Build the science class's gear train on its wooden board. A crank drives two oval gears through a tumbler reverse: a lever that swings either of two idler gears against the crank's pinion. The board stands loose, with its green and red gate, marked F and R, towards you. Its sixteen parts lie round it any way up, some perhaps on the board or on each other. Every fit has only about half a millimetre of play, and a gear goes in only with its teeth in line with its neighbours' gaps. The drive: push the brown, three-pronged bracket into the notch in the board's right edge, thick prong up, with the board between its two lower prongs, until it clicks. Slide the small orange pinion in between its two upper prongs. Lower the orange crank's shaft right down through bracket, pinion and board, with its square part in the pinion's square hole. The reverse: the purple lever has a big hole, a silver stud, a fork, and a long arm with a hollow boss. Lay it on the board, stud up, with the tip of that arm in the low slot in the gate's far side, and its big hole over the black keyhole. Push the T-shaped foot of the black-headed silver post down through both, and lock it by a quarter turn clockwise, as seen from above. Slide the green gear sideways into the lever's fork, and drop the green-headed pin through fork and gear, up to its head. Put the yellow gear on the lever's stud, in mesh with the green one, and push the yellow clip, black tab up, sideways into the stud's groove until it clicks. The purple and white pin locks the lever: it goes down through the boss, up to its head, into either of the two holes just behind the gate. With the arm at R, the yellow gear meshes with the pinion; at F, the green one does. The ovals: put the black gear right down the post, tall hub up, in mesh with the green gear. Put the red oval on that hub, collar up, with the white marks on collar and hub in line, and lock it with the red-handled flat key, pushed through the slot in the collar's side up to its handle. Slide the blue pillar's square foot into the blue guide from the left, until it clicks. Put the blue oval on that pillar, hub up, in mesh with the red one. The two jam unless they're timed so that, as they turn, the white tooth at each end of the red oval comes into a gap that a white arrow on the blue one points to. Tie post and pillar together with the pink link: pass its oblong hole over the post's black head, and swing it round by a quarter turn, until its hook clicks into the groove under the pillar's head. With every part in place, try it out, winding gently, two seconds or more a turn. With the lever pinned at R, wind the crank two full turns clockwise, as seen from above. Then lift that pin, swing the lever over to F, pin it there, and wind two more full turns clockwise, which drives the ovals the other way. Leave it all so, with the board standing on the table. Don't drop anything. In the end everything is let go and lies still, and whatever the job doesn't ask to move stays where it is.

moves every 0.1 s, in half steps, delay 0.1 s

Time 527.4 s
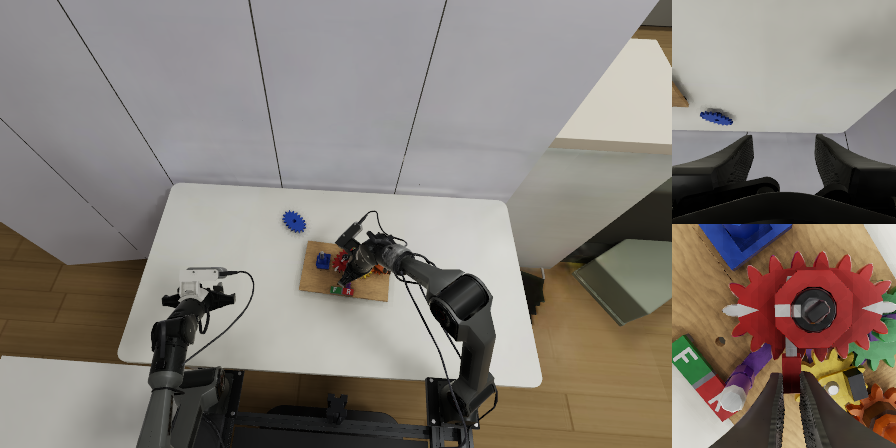C561 R513758356484597517566498575009 L420730333496574567400498496054

R497500506
hold
hold
hold
R500500500
R500498498
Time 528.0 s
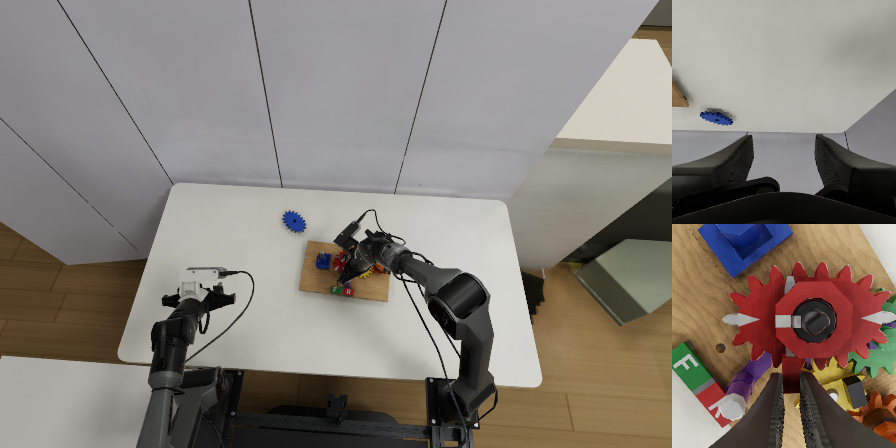C561 R513758356484597517565498576009 L420730333496574567400498496054

R500498498500500500514
R500500498500500500511
R500500498500500500507
hold
hold
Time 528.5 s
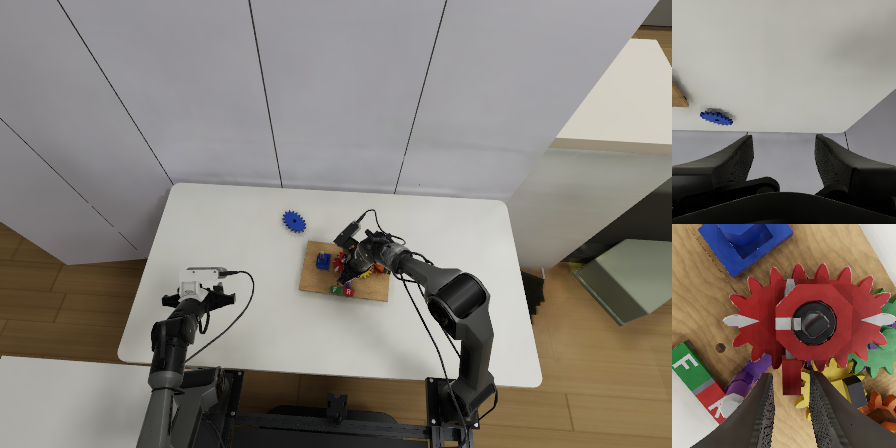C561 R513758356484597517565498576020 L420730333496574567400498496054

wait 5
R502474498 L506506511493512507531
R505450497 L510512522485524516531
R510436492495512507500 L515514529480534521517
R510428490491522515500 L515518531478536525500
R508442489486532520519 L515520529478538525500
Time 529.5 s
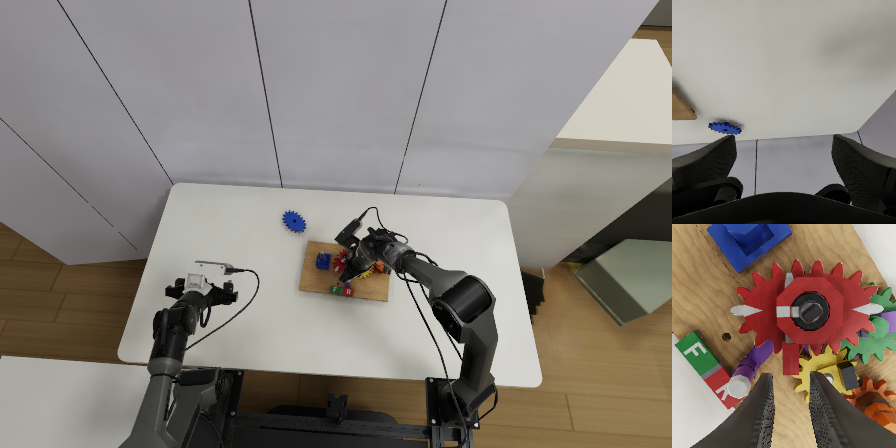C561 R513752355483597516566499575019 L422731336499578563401491509084

R508454491482538523519 L515520529478538525500
R505462493479540525509 L513520529479538527500
R505464493479540525500 L515522531481538527500
R506464491478540525500 L515524531481538527500
R506464489478540525500 L515522531481540525500
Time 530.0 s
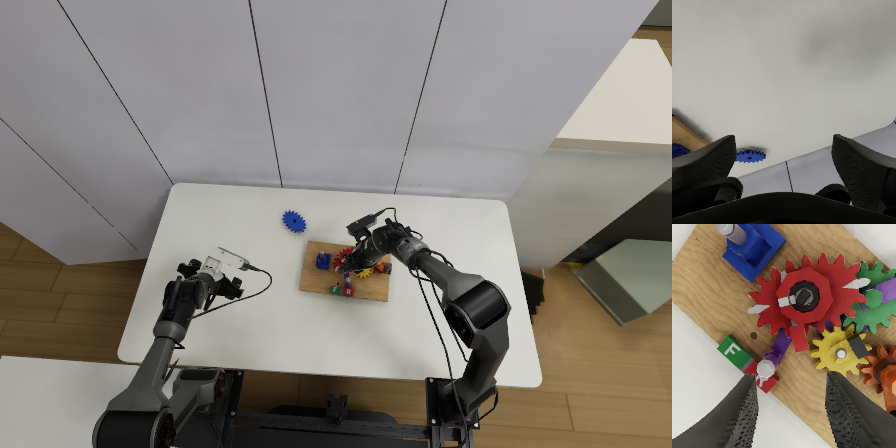C561 R514745354472595511581517556038 L425735343499586551410477537084

R506466487476540524500 L515522531483540526500
R507468485476538524500 L515522531483540526500
R507468485475538526500 L513522531483540528500
R507468485473538526500 L513522531485540528500
R507466485473536526500 L513522531485542526500
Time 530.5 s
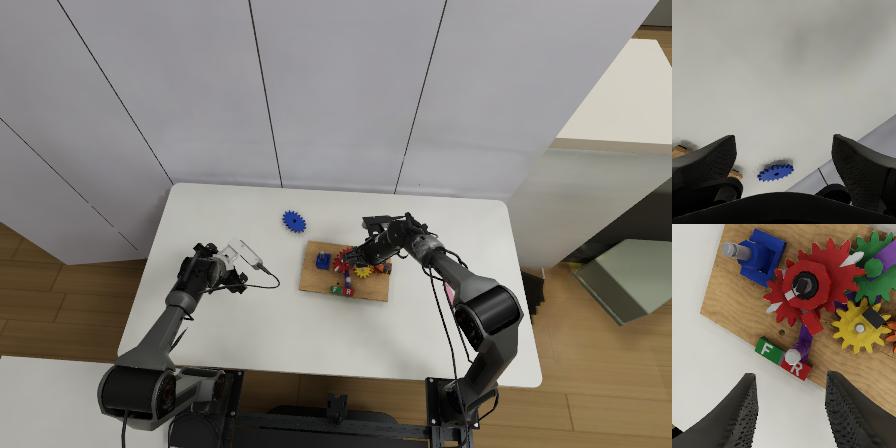C561 R514739352460591507589537528038 L429739350497590543429468563084

R505466485473536526500 L515522531485542526500
R505466485473536526500 L515522531485542526500
R505466485473534526500 L515524531487542526500
R505466485473534526500 L513524533487542526500
R505466485471534527500 L513524533487542526500
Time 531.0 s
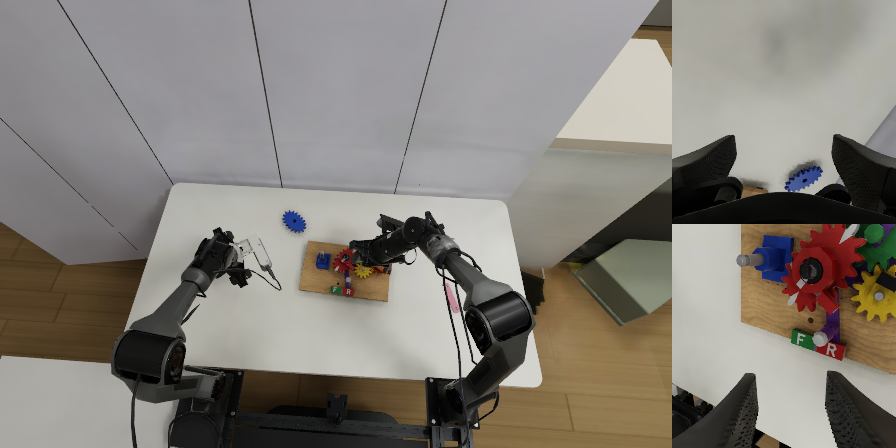C561 R515733351447584504584554498038 L432742357494593537457464583084

R505466485471534527500 L515522533487540528500
R505466485471532527500 L515524533489540529500
R502464486471532527500 L513524533489540529500
R502464486471532529500 L513524533489542527500
R502462486471530529500 L512522535487542526500
